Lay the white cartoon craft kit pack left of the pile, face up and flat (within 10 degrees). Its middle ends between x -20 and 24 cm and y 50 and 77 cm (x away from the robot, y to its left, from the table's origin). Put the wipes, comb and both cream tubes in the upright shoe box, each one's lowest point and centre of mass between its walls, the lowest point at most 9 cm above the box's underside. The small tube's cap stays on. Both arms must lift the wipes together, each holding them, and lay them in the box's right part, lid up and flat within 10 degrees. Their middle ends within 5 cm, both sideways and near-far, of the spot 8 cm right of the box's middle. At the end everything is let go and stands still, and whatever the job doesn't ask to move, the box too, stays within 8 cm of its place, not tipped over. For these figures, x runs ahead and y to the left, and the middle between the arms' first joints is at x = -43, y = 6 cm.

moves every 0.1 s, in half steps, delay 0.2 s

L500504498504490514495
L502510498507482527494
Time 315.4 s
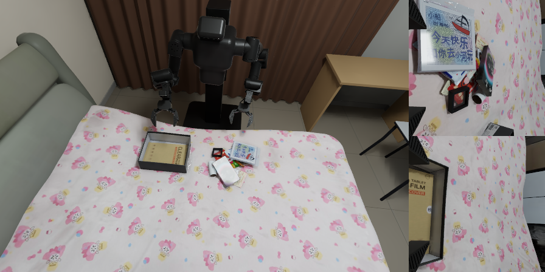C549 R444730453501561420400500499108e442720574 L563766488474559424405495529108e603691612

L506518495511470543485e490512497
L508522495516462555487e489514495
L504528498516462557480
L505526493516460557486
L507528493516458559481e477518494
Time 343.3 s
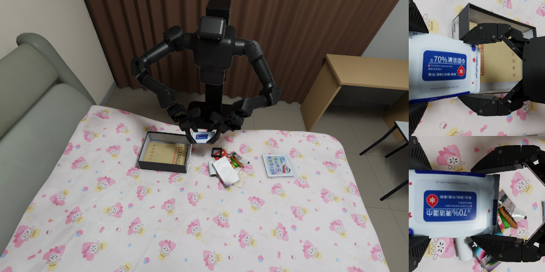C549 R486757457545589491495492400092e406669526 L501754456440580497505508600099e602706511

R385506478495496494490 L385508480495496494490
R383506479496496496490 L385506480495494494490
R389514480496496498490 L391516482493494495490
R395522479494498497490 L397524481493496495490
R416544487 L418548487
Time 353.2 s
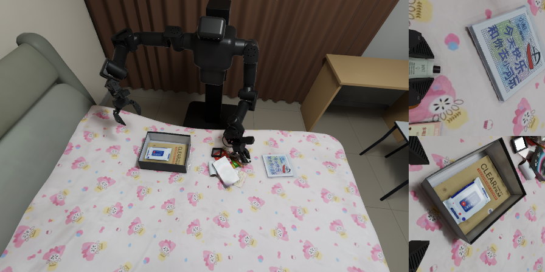C549 R395730468537588471437500423107e385649571 L580787439550585484459507409031e577723533

L506486497
L500494498
L498494498
L498494498
L500494498
L500496498
hold
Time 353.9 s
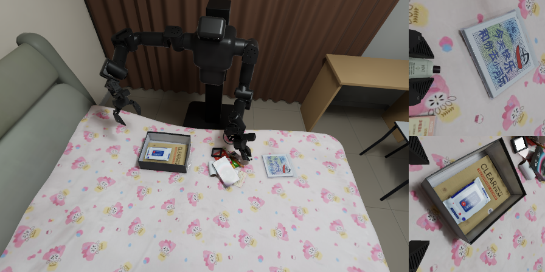C549 R395730468537588471437500423107e385649571 L579783439548586484460505409031e571724537

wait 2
L488486501500514498490
L476472503500530498490
L458454505500552496490
L444440506501566494490
L428440506499574492490
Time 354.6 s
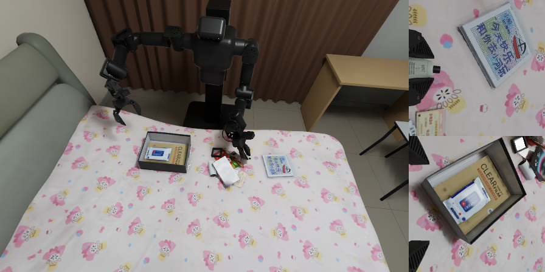C549 R395730468537588471437500423107e385649571 L574778439545586474441506419031e575724539

L422444504499574492490
L412456504499574492490
L403462498499576494490e558484463
L399468499501576492490e548480446
L399470497499576492490
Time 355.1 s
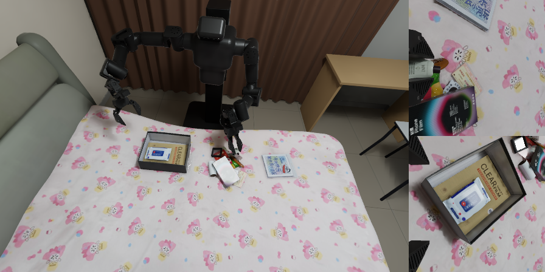C549 R395730468537588471437500423107e385649571 L552766441522584451404511475031e588723538

L393472498499576494490
L397474497499574492490
L397476497499574490490
L397474499499574490490
L397474497499574492490e510418386
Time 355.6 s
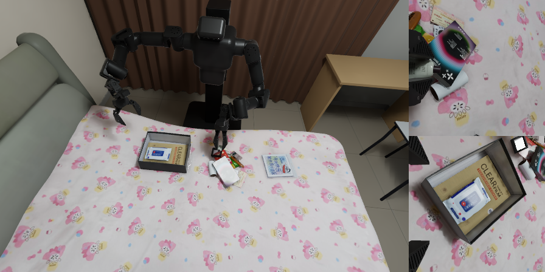C549 R395730468537588471437500423107e385649571 L523759441490584447411516543031e594714519

L399476497499574492490e509398380
L397480493497574488490
L387484498497574488490
L377496499497572490490
L373506500497566490490
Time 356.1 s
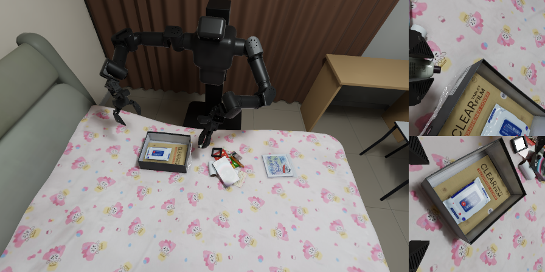C549 R395730468537588471437500423107e385649571 L493753442462585465460519590031e589694495

L391536496499552490490
L406560490499540492490
L448592486499520492490
L476606484499506494490
L493604489
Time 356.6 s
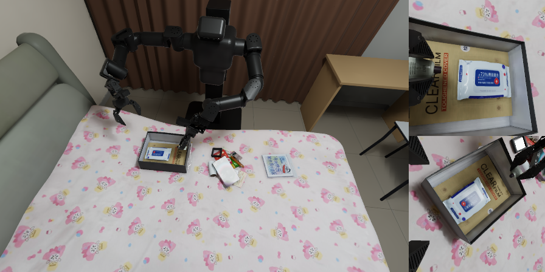C549 R395730468537588471437500423107e385649571 L463762442453586483504522598031e568681486

L493588493e449542534
L493562493e459532529
L494546497
L499524494500498500514
L504512500502498500509
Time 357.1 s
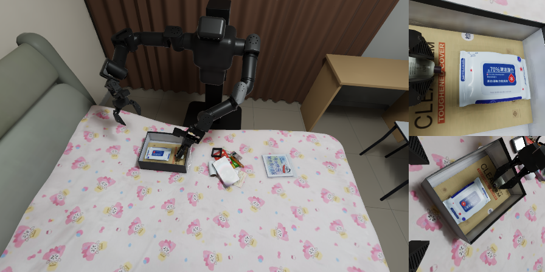C549 R395730468537588471437500423107e385649571 L460781440454587483505522597031e555688492

L500502500502500500506
hold
hold
hold
hold
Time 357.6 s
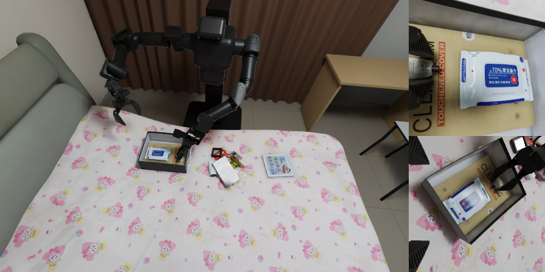C549 R395730468537588471437500423107e385649571 L460782440454587483504521598038e557688492

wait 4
L508478503
L517456506
L531416505
L540390512
L571402508493510495505
L599428507493518489505
L625464502492520483510
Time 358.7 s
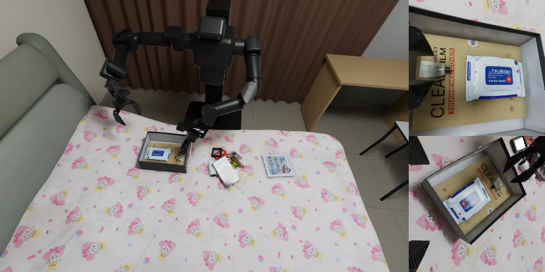C549 R395730468537588471437500423107e385649571 L471763442455588483507522597039e573683486

L631482500490522481508e598466497
L633490502492522479512e595468506
L631492504492520481509
L631496498492520481511
L635506497492520481507
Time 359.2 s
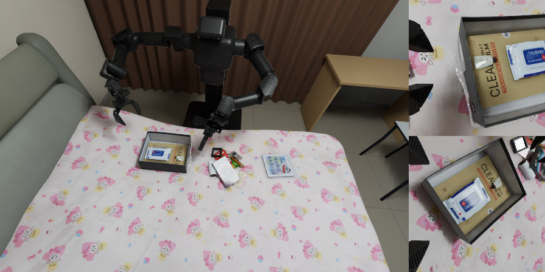C549 R395730468537588471437500423107e385649571 L505758442468593484528526592054e597672485

L632518494492520481507
L632528492494520481505
L629540486494520481500
L629548482494518481500e550506533
L627556480494516483500e540516532
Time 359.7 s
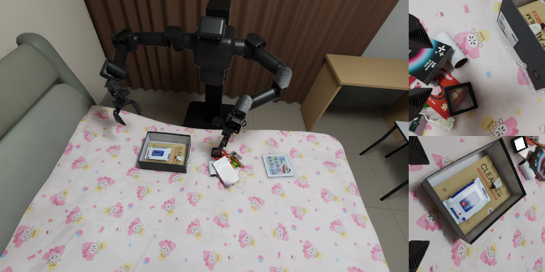C549 R395730468537588471437500423107e385649571 L538763440481596482550526583063e615666491

L619562481496514484500
L600570479496512484500
L582576479494512485500
L553566486497510488500
L529552493499506492500
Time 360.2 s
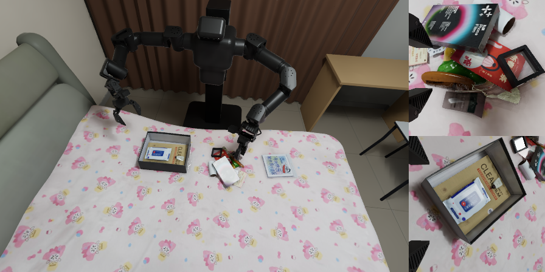C549 R395730468537588471437500423107e385649571 L565778433492597478565522573063e621668495

L511526495
L506510499
hold
hold
hold
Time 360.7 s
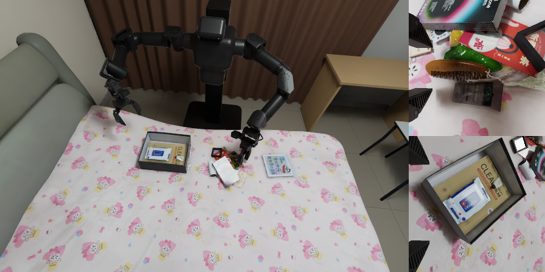C549 R395730468537588471437500423107e385649571 L568785432495597478568520571063e618671494

hold
L500514500
L498528496502502498500
L500536498
L502536496502502498500
L504528500
L502520500
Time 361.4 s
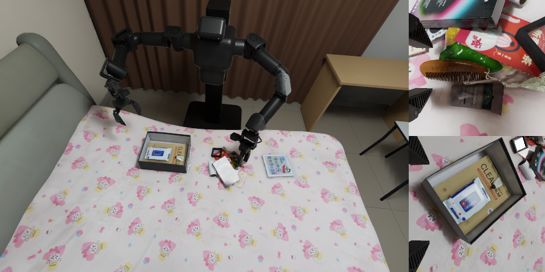C549 R395730468537588471437500423107e385649571 L568791431495598479569519570063e614673493

L502514500500500500496
L502510500
L502508500502500500489
L500508500502498500490
L500506500500498500484
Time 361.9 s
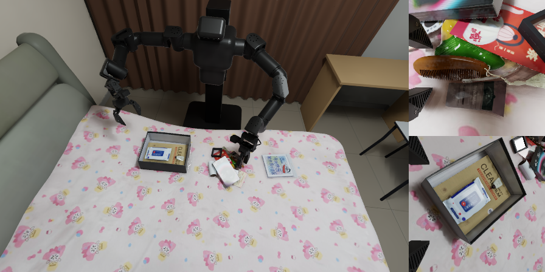C549 R395730468537588471437500423107e385649571 L568795431495598479570518569059e612675492

L500506500500500500488
L502502504500500500475
L502502504500500500479
L503504506500500500485
L504502502500500500494
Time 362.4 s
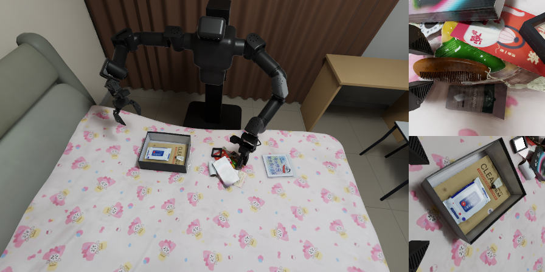C549 R395730468537588471437500423107e385649571 L567794431495598479569518570032e611676492

L504502502500500500494
L504502504500500498494
L504502504500500498504
L504502504
L504502502
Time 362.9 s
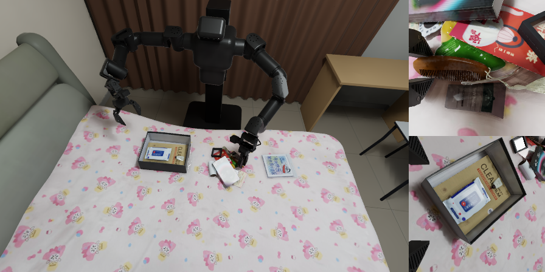C549 R395730468537588471437500423107e385649571 L567794431495598479570519569032e611676492

L504502502
L504502502
L504502502
L502502502
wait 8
L504492485
L507484469
L503466470
L492448479
L486462485
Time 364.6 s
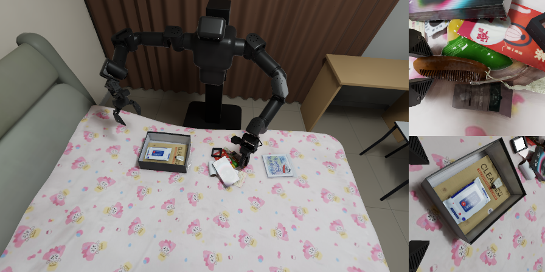C549 R395730468537588471437500423107e385649571 L570792428497598480570516570032e611675491

L487482487
L489492493
L489492495
L489492495
L491494495
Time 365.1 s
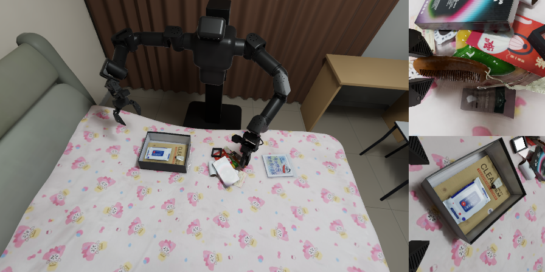C549 R395730468537588471437500423107e385649571 L569788427497598479570517570032e612673491

L495496494
L498498496
hold
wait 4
L484478504502496504490
L470456505505492506490
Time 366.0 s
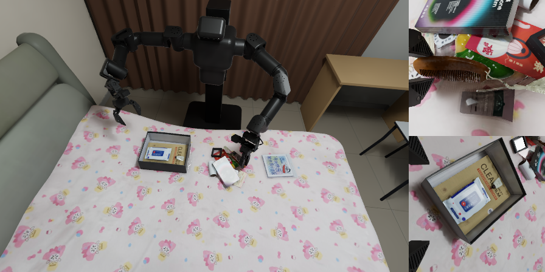C549 R395730468537588471437500423107e385649571 L569788426496598479570518570032e613672491

L445424510507486509490
L426404518509480511490
L399410531510480515490
L386426545512480515490
L380450557514480515490
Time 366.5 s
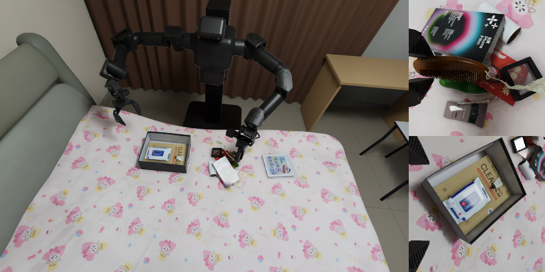C549 R395730468537588471437500423107e385649571 L553770430490598485556518581032e613668490

L374462560512480515490e469528489
L376470566511480513490e461538490
L373470570512480515490
L373468568512480515490
L376468566512478515490
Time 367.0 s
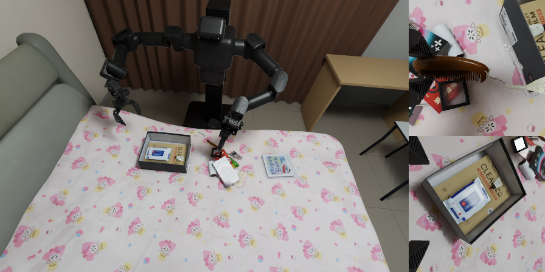C549 R395730468537588471437500423107e385649571 L522759446481598493535513593032e604672487

L372474558512480515490
L369480551511482513490
L367494535511482511490
L363504521509484511490
L380532511509486507490
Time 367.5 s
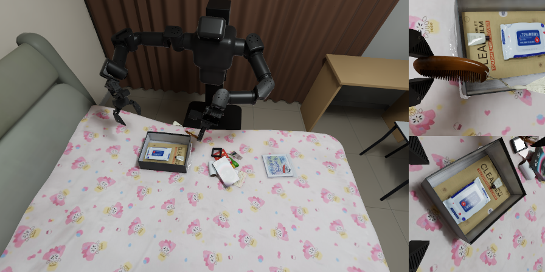C549 R395730468537588471437500423107e385649571 L488753459470595498517507598032e583681486

L398556507507490505490
L438586503504494502490
L470604503
L492600501
L492584505
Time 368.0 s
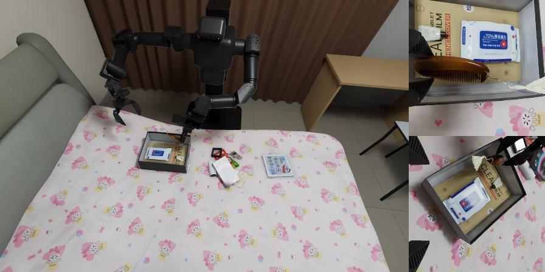C549 R395730468537588471437500423107e385649571 L465768460465594500509504599032e561689490

L492560501
L496548502
L500526500500498500514
L504510500500500498510
L502500502500500500506
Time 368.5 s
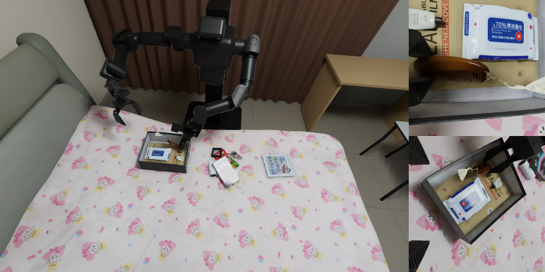C549 R395730468537588471437500423107e385649571 L463782460465594500508503600033e555693495

L502500500
hold
hold
hold
hold
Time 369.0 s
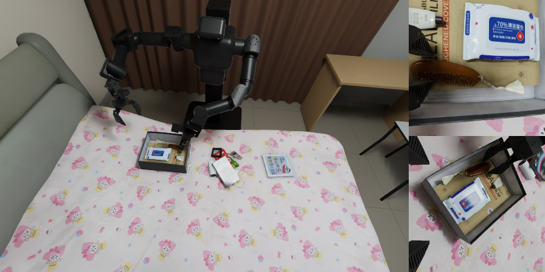C549 R395730468537588471437500423107e385649571 L463782460465594500508503600040e555692494

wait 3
L506478499
L512454499
L518414496
L524386497500502500500
L557398492495510494500
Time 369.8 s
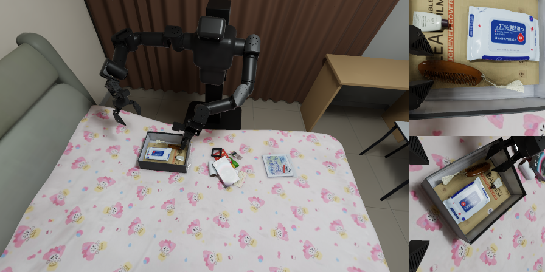C549 R395730468537588471437500423107e385649571 L467774461466594501508502600040e561689491

L589422486491518491500
L619462483490522485507
L625480484490526483507
L629490484490526481509
L629492484490526481506
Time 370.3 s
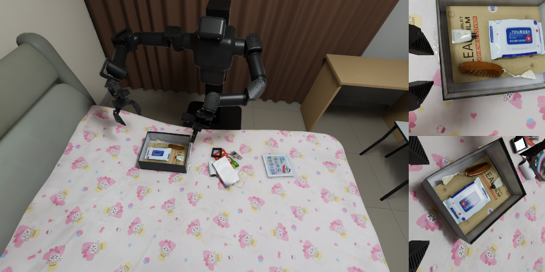C549 R395730468537588471437500423107e385649571 L491758458476597500523506597044e580677484

L629500486492526481506
L631508484492524481500
L629520486492524481500
L627528488492524483500e573486524
L625542488492522483500e568498529
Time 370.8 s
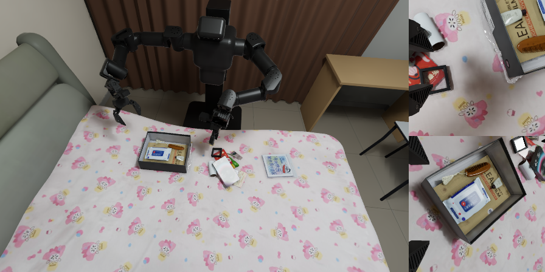C549 R395730468537588471437500423107e385649571 L525759453492600495546508588052e601667485

L622552493494520485500
L618558495496520484500
L617558487494518485500
L597566483494516485500
L579572483495514487500
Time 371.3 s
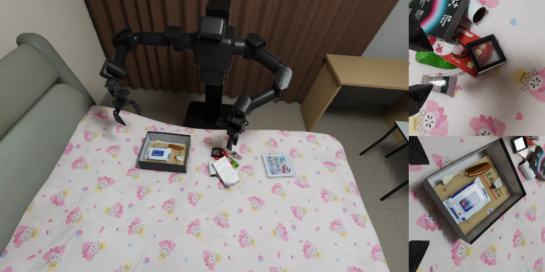C549 R395730468537588471437500423107e385649571 L556771450505599488564506577052e615665491

L549562487497512490500
L527550491499508492500
L507526493e492520501
L504510500e500514504
hold
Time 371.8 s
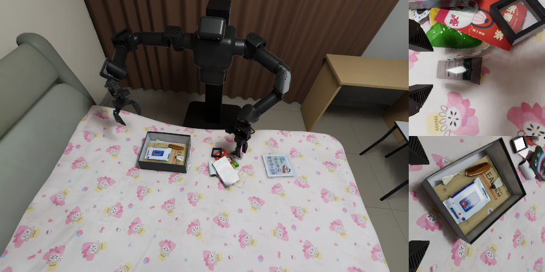C549 R395730468537588471437500423107e385649571 L568785446512598485571503571052e616668492

hold
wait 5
L502514500502498498500
L504530498504496498500
L500538500
L502538498502498498500
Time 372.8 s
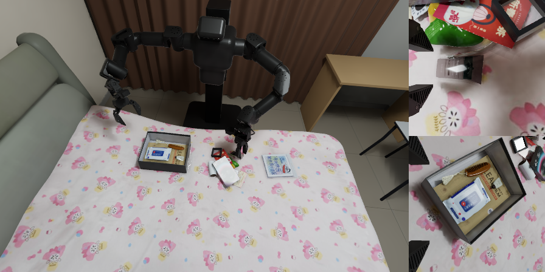C549 R395730468537588471437500423107e385649571 L568788446513598486570501572052e614671492

L500530500
L500522500
L500514500
L498512500
L496508500500500500470
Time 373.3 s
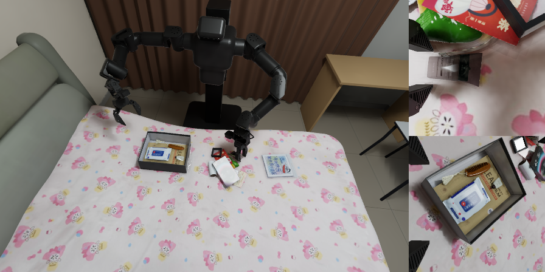C549 R395730468537588471437500423107e385649571 L569794445514598487569500573052e611675491

L496506502500500500470
L496502502500500500478
L500504504500500500488
L500504504500500500489
L500504504500500500489
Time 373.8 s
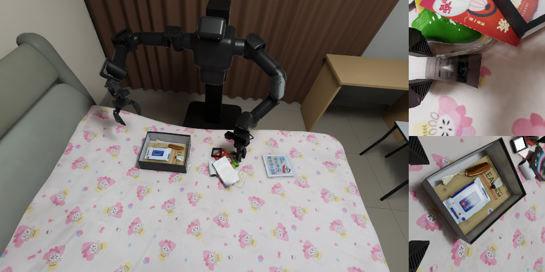C549 R395730468537588471437500423107e385649571 L568795445513598486569501573034e611675491

L500504504
L500504504
L501504506
L501504506
L501504506
L500504504
L500504504
L500504504
L500504504
L500504504
L500504504
L513496509
L525488511
L521478512
L507468507
L498478502
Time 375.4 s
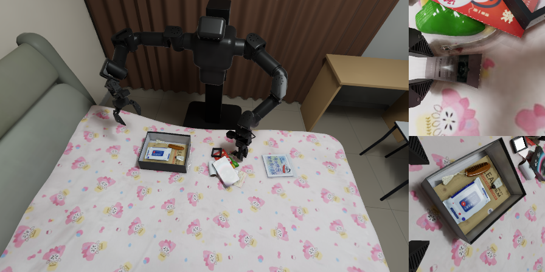C549 R395730468537588471437500423107e385649571 L572793447514598487569500573034e613674492

L500492500
hold
hold
hold
hold
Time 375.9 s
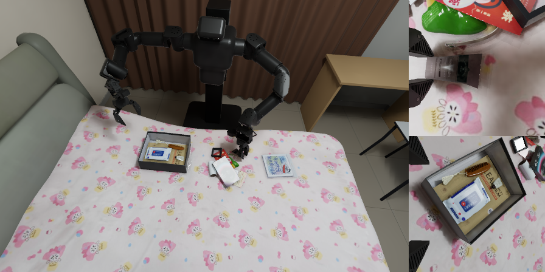C549 R395730468537588471437500423107e385649571 L572790448513598487568500573034e616671493

L486476502502496504490
L472454503503492506490
L446418500502488514490
L426396506502484518490
L401400501502480522490
L382416503505478524490
L369438500505478524490e464520482
